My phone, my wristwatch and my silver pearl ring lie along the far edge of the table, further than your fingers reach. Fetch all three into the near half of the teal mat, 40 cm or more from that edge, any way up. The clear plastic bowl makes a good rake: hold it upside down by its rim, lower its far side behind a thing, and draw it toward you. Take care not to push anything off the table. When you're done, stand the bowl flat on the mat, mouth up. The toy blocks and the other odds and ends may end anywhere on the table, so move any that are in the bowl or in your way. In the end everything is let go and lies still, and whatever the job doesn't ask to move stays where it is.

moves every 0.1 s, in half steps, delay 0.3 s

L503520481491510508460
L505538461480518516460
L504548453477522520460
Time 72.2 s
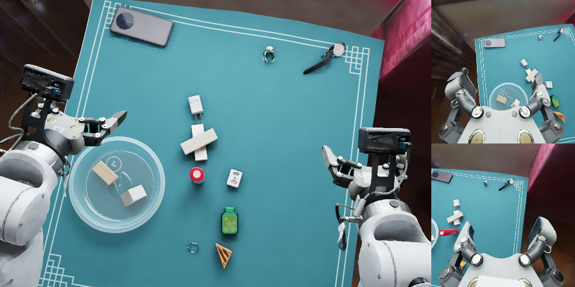C580 R573673283500560580600498502121e559665160 L452663302525560576594504466121e419660182

L506546454477522520464
L506546454477522520476
L506546454477522520488e454490518
L507548456477522520500e449488523
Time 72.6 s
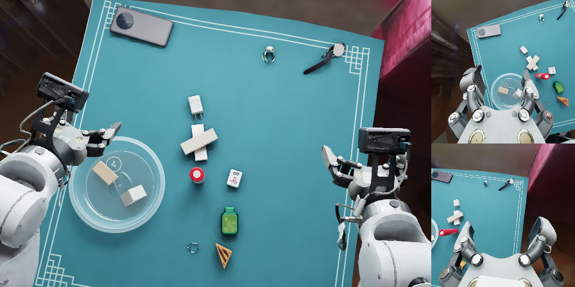C580 R573673283500560580600498502121e559665160 L453671294527572565588508454073e414660183

L505550457477524520500
L505548457477524520500
L505548457477522520500
L507548456477522520500e418462555
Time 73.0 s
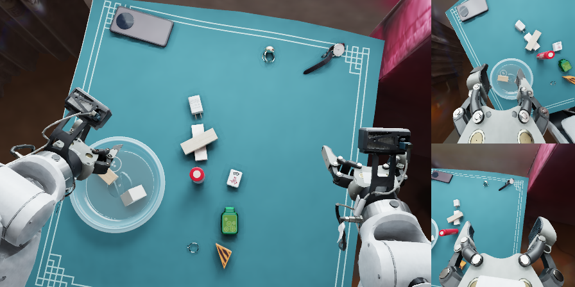C580 R573673283500560580600498502121e559665160 L455681284525585547579511439055e407658187

L503550457477524520500e401444574
L497552458478526524500
L499552460477524522500
L501552459477524522500
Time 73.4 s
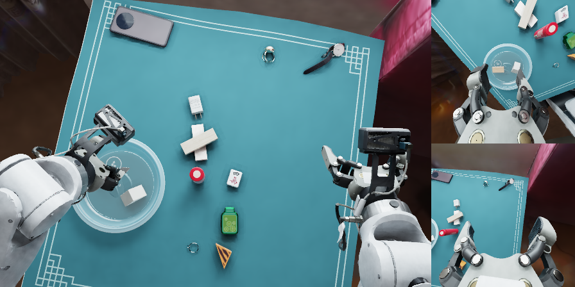C580 R573673283500560580600498502121e559665160 L456691275519594529567509426055e397653195

L497552462477522522500e478450583
L498548468481520520500e492462570
L498542476487516517500
L501534480488512512500
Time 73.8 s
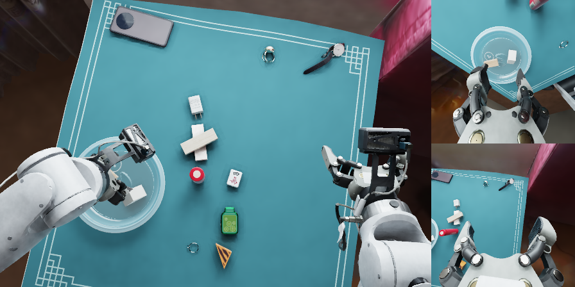C580 R573673283500560580600498502121e559665160 L457702265508599510552504415055e387644209

L504520487493508505500e503486528
L503516493
L497518494
L497522492e495484515
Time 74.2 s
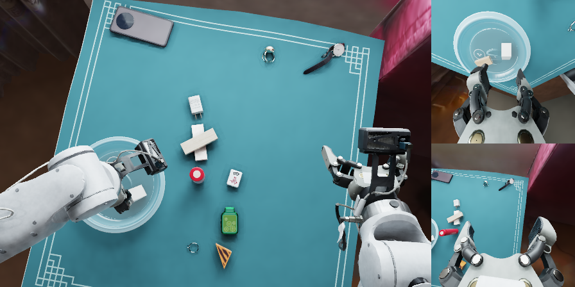C580 R573673283500560580600498502121e559665160 L457710260499600500543500410055e387640218

L499520492e493480519
L495514497
L499514496
L499516494
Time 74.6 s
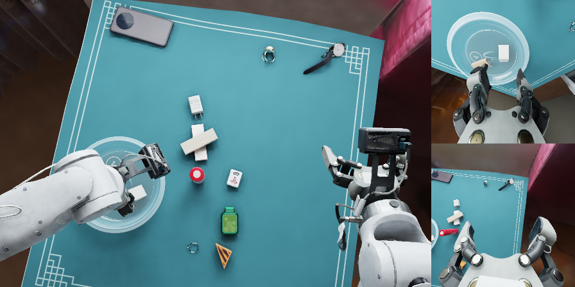C580 R573673283500560580600498502121e559665160 L457713259499600500543500410055e387638221

L499514494e497484517
L501508494e497484519
L494502503
hold
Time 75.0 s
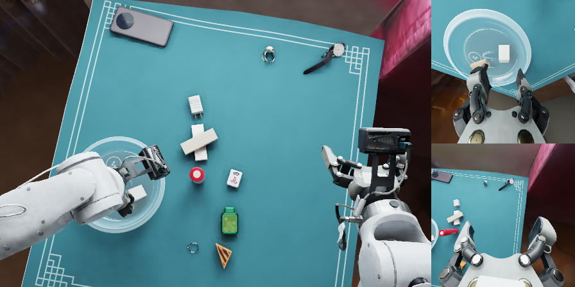C580 R573673283500560580600498502121e559665160 L457716258499600500543500410055e386636222

hold
hold
hold
L500526500
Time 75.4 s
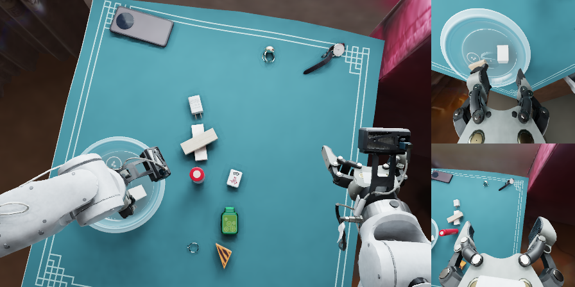C580 R573673283500560580600498502121e559665160 L457716258498600500542500409055e386635224

L500546500
L499552496
L501542496
L502532498e510500510
L503526495e508498513
L500520500
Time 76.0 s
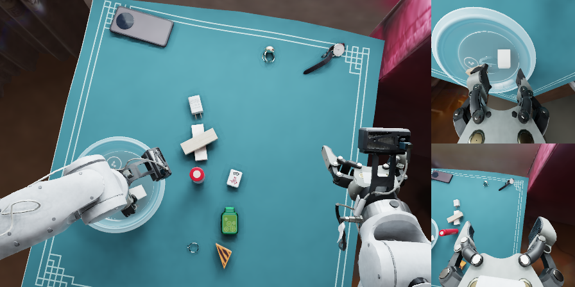C580 R573673283500560580600498502121e559665160 L457724258499600500543501410055e388636224

L502518500
L504516499
L504514497
L501514496
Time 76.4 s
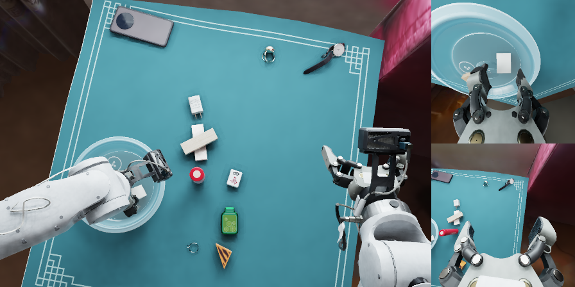C580 R573673283500560580600498502121e559665160 L457729258498600500543500410055e389637225

L502516498
L504510497498500500460
L504504497500500500460
L504502497500500500466
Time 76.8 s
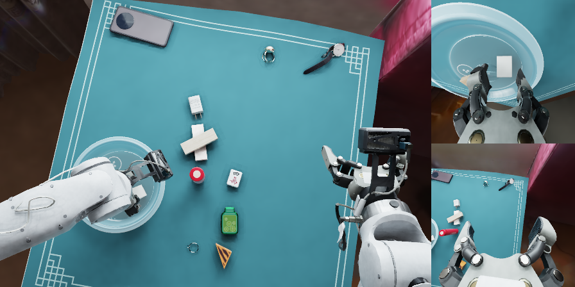C580 R573673283500560580600498502121e559665160 L457732258498600500543500410055e390638225

L502502498500500500479
L501500496500500500479
L501500496500500500479
Le499494506
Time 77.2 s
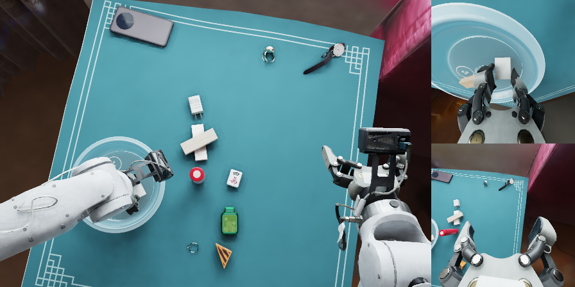C580 R573673283500560580600498502121e559665160 L457733258498600500543500410031e390638225

Le499494508
hold
hold
hold
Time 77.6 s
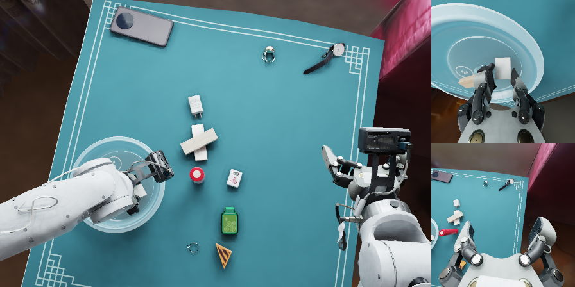C580 R573673283500560580600498502121e559665160 L457733258498600500543501410031e390638225

L500480500
L500460500
L508434486500496500490
L515420471502492500490
L525438455502482498490
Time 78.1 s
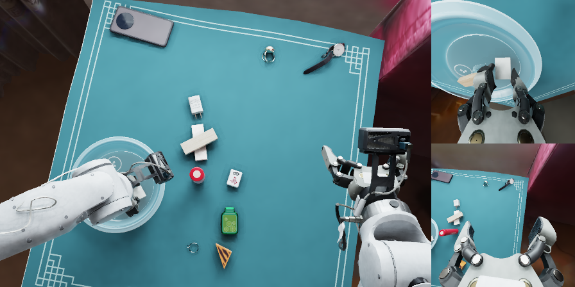C580 R573673283500560580600498502121e559665160 L457732257498600499543500410031e390637225

L526462449502472498490
L524482439500468498490e498500498
L526488439500468500490e500500502
L524496439500468500490
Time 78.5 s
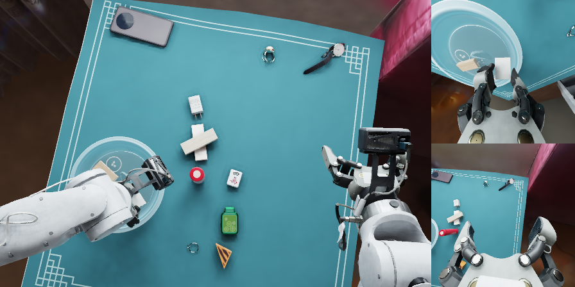C580 R573673283500560580600498502121e559665160 L459719252498600500550501413031e386634225

L530502438500468498490
L529512434498470498490
L529516436498470498490
L525522445500474500490
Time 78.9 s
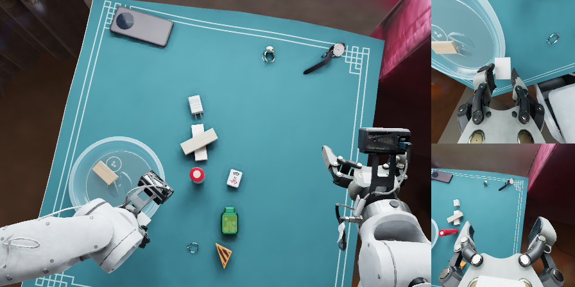C580 R573673283500560580600498502121e559665160 L464717242498600500570501429031e386635223

L522526453500478500490
L519528458500478498490
L517530460500478498490
L512518476498488500490
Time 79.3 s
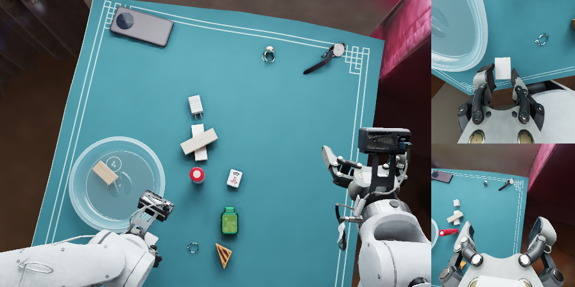C580 R573673283500560580600498502121e559665160 L469720231498600499584501447031e388641218

L509520480496494501490
L506524497
L505528493e511516468
L505522495e510516466
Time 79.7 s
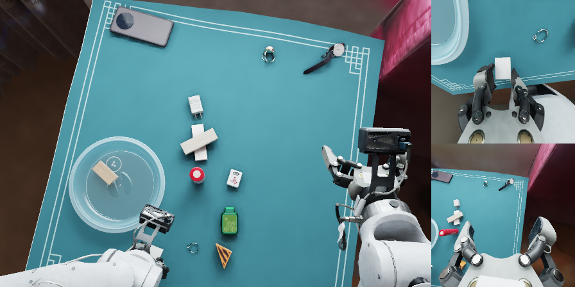C580 R573673283500560580600498502121e559665160 L471725223499600498591500458031e391647208

L505518493
L504510497
L502510502
L505512503e508510476
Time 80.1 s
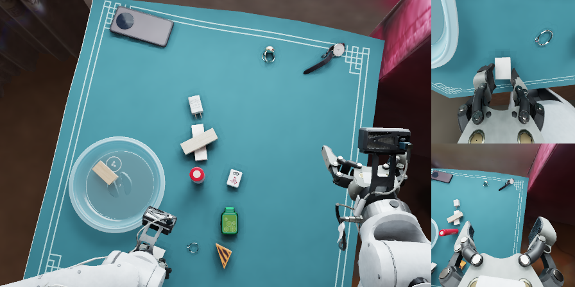C580 R573673283500560580600498502121e559665160 L472730222499600498591500458031e393650204

L503512504e507510472
L504510499
L502508502
L503504504
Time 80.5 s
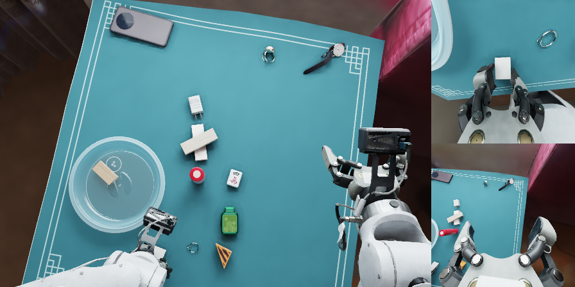C580 R573673283500560580600498502121e559665160 L472733222499600498591501458031e394651201

L503502504
L501502504
L501502504
L501502504
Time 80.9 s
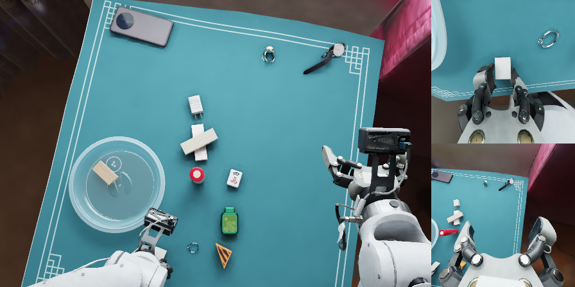C580 R573673283500560580600498502121e559665160 L472734222499600498591500458031e395652199

L501502504
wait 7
L501502504502500500516
L501502504502500500516
L500500502500500500513
hold
hold
hold
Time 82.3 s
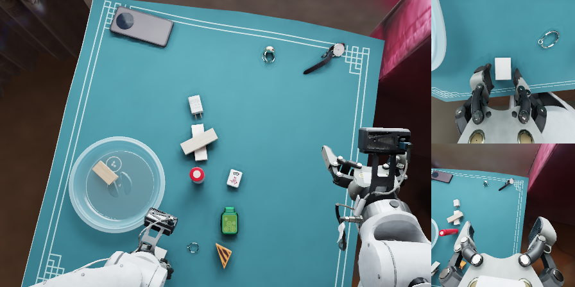C580 R573673283500560580600498502121e559665160 L472734222499600498591500458044e395652199

hold
L500474502
L500448500
L493440517510498498500
L485446531518496497500e473486486
L476460539522484496505e475492462
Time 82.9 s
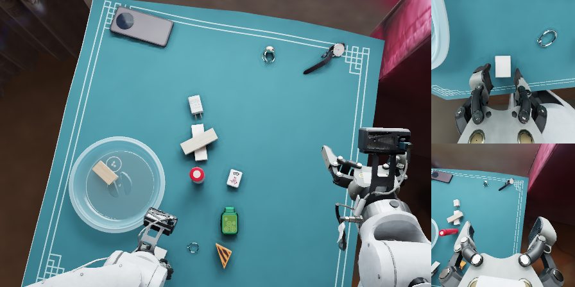C580 R573673283500560580600498502121e559665160 L472731222499600497591500459045e394652199

L474470537522470496505
L468480540520466497500
L473482541517464493500
L471484544515462493500e521510411
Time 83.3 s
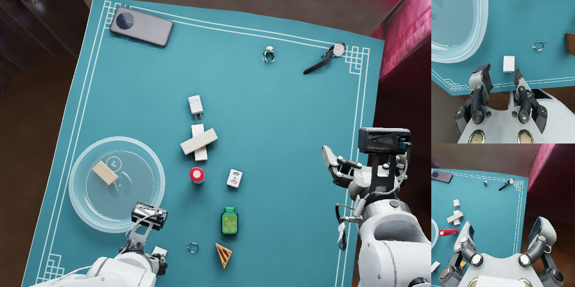C580 R573673283500560580600498502121e559665160 L470722227501600508593502464047e390649198

L469484544513462494500e532510417
L467486546509460494500
L466488551507460495500
L465488555507460495500e557518454
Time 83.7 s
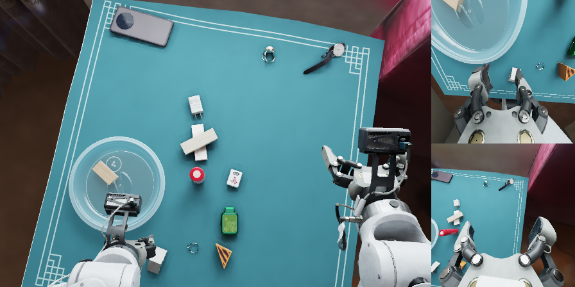C580 R573673283500560580600498502121e559665160 L464717238500598522599503488050e391651183

L463492553505458495500e568520460
L464496551501456496500
L465496553499458496500
L466496559497460496500
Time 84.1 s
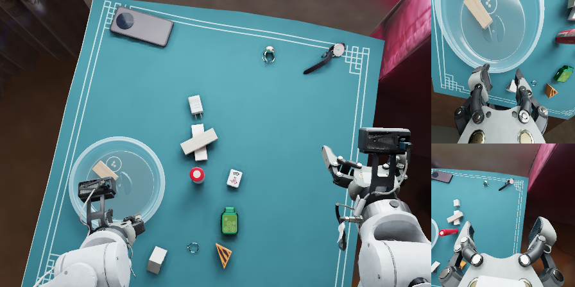C580 R573673283500560580600498502121e559665160 L456714250497596528598498518050e401654172

L464498559498458498500e594522516
L467502554498462498500e593518522
L477506543496468499500
L478506536496474501500
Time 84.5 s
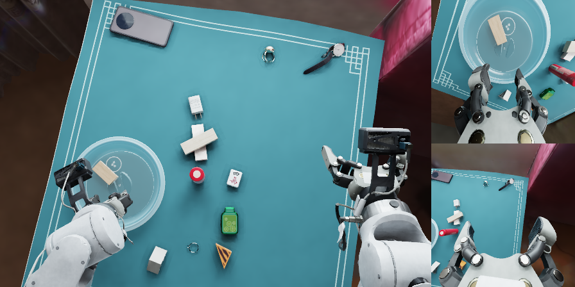C580 R573673283500560580600498502121e559665160 L449713260492596526590497542050e413658171

L490500522500486500500e555502511
L492506514498492500500e556500505
L492512512496494499500
L488512514496494501500
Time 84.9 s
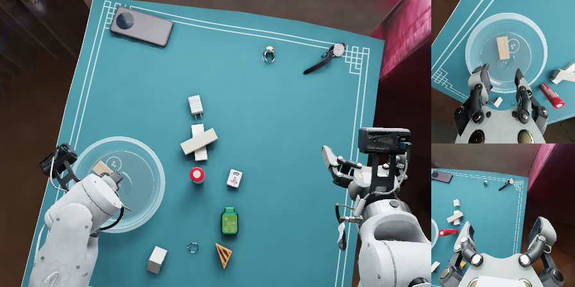C580 R573673283500560580600498502121e559665160 L442714270486597521578498562050e428660177

L492510512e543496513
L494510511496496501500e542496511
L495510509496494499500
L490508512
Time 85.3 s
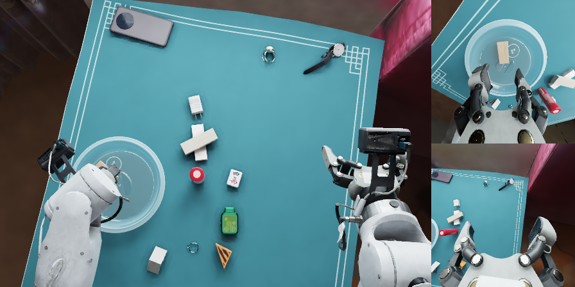C580 R573673283500560580600498502121e559665160 L440716273485597519576500565050e435661179

L492506510498498500500
L495504505
L494500503
L496500501
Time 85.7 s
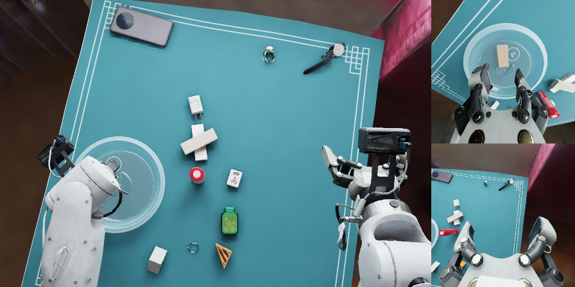C580 R573673283500560580600498502121e559665160 L439718274485597516574501567050e439660181

L496500501
L496500501
L496500501
L496500501
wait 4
L494522503500498502500
L489540508
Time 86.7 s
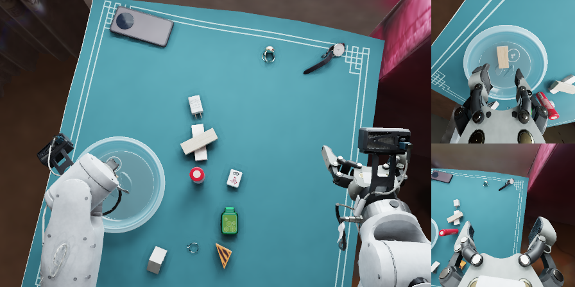C580 R573673283500560580600498502121e559665160 L439719275485598515574501567050e439660182

L492544503
L493536505500498500500
L496524503
L498520502
L500518502
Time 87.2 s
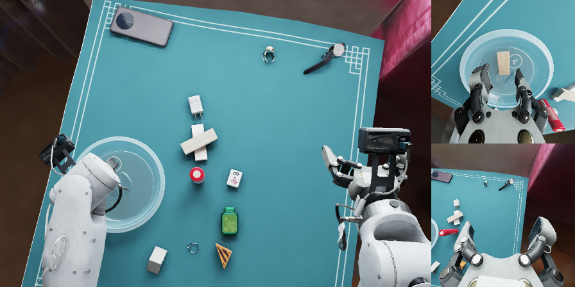C580 R573673283500560580600498502121e559665160 L437725276483597516573502568050e439660183

L502516502
L502514502
L502514502
L502514502
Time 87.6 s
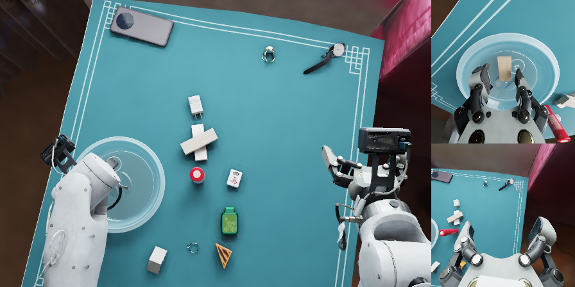C580 R573673283500560580600498502121e559665160 L435729277482597516573502569050e439661184

L504514501
L504508501500500498461
L506504499500500498461
L506500499500500498472
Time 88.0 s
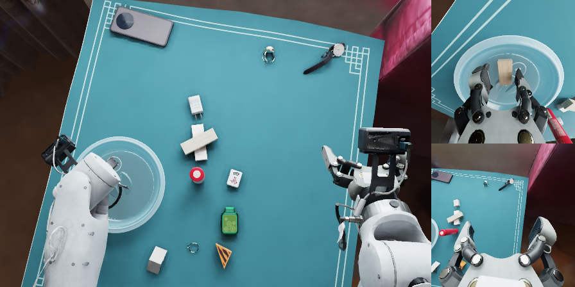C580 R573673283500560580600498502121e559665160 L435732277482597516573502569050e439661185

L506500499500500498482
L506500499500500498482
L506500499500500498482
L506502499
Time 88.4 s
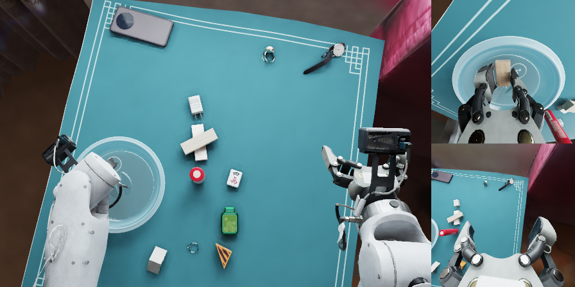C580 R573673283500560580600498502121e559665160 L435733278482597516573502569029e439661185

L504502499
hold
hold
hold
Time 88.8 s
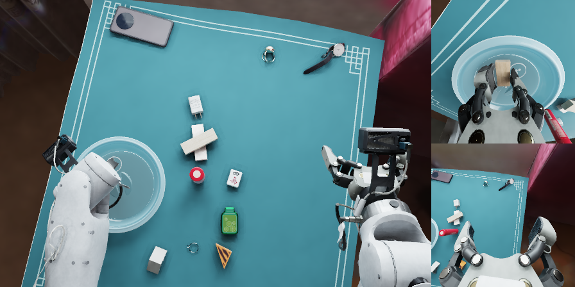C580 R573673283500560580600498502121e559665160 L435733278483597516573502569029e439661185

L500480500
L500460500
L487434484e494500475
L473422462e488498455
L464442445500504502490
L461466442500508502490
